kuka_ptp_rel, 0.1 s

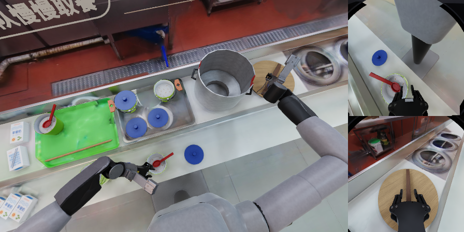R joints -65 101 44 -80 124 4 -48, 495 -681 68, 49 -65 -59, -80 -61 0, 40. L joints -96 66 119 -125 -15 0 -56, 234 110 -25, -18 -42 -89, -69 69 -18, 29. Camera 187 4 845, 32 -11 -94, -31 -95 0

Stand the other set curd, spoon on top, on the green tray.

R: GRIP(40.4)
L: PTP_REL {A1 0.38, A2 -0.23, A3 0.22, A4 0.04, A5 0.35, A6 0.12, A7 0.50}
L: GRIP(28.4)
